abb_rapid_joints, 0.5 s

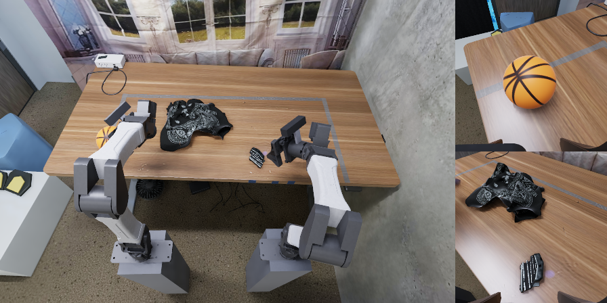R joints -13 69 49 -27 -44 -35, 311 -222 142, 64 57 -52, 65 -76 -3, 72. L joints -4 93 70 -39 -45 -54, 367 320 121, 38 69 -62, 88 -48 1, 74. Camera -187 -11 887, 56 -3 -83, -2 -100 3
T_ROB_R: MoveAbsJ [-13.4,68.9,49.0,-26.9,-44.4,-34.8], vmax, fine, tool0;
T_ROB_R: g_MoveTo 72.5;
T_ROB_L: MoveAbsJ [-4.1,92.8,69.7,-39.0,-45.4,-54.2], vmax, fine, tool0;
T_ROB_L: g_MoveTo 74.0;

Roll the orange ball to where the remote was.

T_ROB_R: MoveAbsJ [-13.3,68.2,49.3,-26.8,-44.4,-34.9], vmax, fine, tool0;
T_ROB_R: g_MoveTo 73.6;
T_ROB_L: MoveAbsJ [-5.1,93.1,69.2,-41.3,-47.6,-56.2], vmax, fine, tool0;
